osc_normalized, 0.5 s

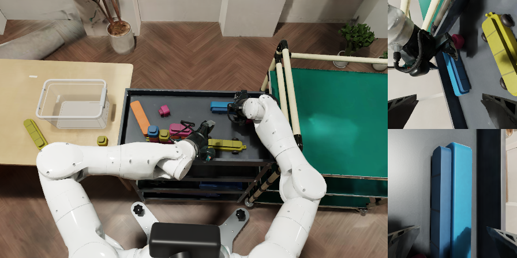R 663 -193 147, 51 22 -83, 85 2 52, 68. L 475 -65 268, 69 -46 -55, -48 27 -83, 67. Camera 8 -3 1199, 45 0 -89, 4 -100 3

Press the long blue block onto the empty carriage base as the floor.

[0.082, 0.005, -0.123, 0.000, 0.000, 0.000, -0.84, 0.000, 0.000, 0.000, 0.000, 0.000, 0.000, -0.82]
